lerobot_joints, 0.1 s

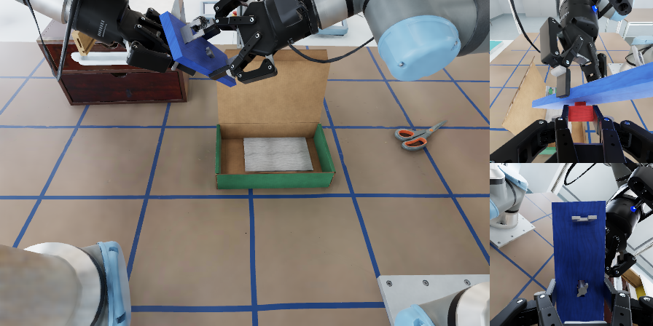R joints 102 -95 123 -140 -30 -109, 367 77 324, -1 89 -46, 74 32 59, 62. L joints -74 -72 -121 -101 35 118, 368 105 316, 0 -85 -52, -100 0 0, 36. Camera -78 32 577, 65 -3 -76, -2 -100 2
{"right_j1.pos": 102.4, "right_j2.pos": -95.1, "right_j3.pos": 123.5, "right_j4.pos": -139.7, "right_j5.pos": -30.2, "right_j6.pos": -108.6, "right_grip.pos": 71, "left_j1.pos": -74.4, "left_j2.pos": -71.6, "left_j3.pos": -120.8, "left_j4.pos": -100.9, "left_j5.pos": 34.7, "left_j6.pos": 117.7, "left_grip.pos": 41}

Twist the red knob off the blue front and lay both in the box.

{"right_j1.pos": 102.4, "right_j2.pos": -95.2, "right_j3.pos": 123.4, "right_j4.pos": -139.7, "right_j5.pos": -30.5, "right_j6.pos": -83.7, "right_grip.pos": 25, "left_j1.pos": -74.4, "left_j2.pos": -71.6, "left_j3.pos": -120.8, "left_j4.pos": -100.9, "left_j5.pos": 34.7, "left_j6.pos": 117.7, "left_grip.pos": 0}
